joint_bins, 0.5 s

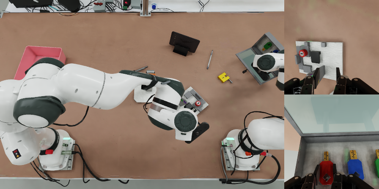R joints -5 -11 -13 -157 -106 141 -41, 428 -764 190, 37 -72 -58, 89 45 1, 29. L joints -58 33 -32 -99 45 134 29, 109 -184 169, 26 -22 -94, -57 75 -34, 36. Camera -96 30 1036, 36 0 -93, 0 -100 0

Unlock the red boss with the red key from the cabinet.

128 128 128 128 128 128 128 0 128 128 128 128 128 128 128 103
